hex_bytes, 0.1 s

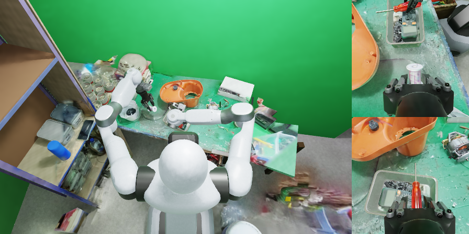R 30 1231 714, 16 89 43, 93 0 -36, 41. L -180 1213 813, 27 95 -15, -49 0 -87, 39. Camera 1310, -1 85 52, 100 1 0

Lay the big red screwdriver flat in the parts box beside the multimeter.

8007FA8068087FD7FDFFF800800800800800800FFF
